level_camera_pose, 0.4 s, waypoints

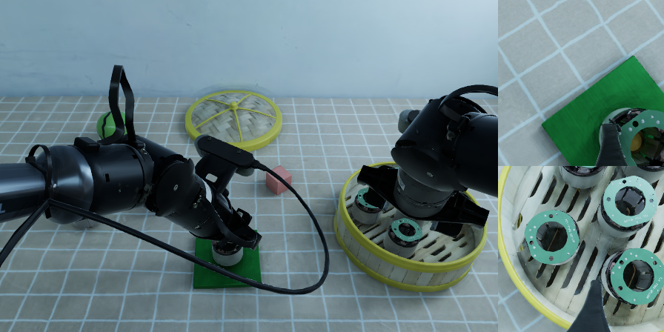R 223 391 350, 26 87 41, 85 -1 -53, 59. L -28 436 353, 28 87 40, 82 0 -57, 42. Camera 514, 0 67 75, 100 -1 0
R556598338526587541585499447059 L493609338528587540582500443042

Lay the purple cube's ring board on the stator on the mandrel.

R556598337526588540585499448060 L493612338527588540583500444034
